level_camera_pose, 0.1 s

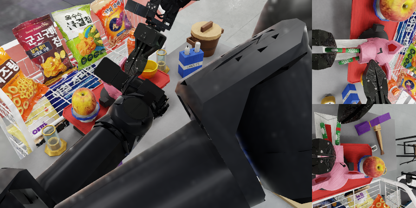R -84 556 667, -47 76 -45, -70 -1 71, 0. L -35 574 574, -5 75 66, 62 -50 61, 10. Camera 726, 0 71 70, 100 0 0
R479639417453576455430499571000 L491644394495575566562450561010

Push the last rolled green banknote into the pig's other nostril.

R480641417454577455430500571000 L489644396495575566562450561000
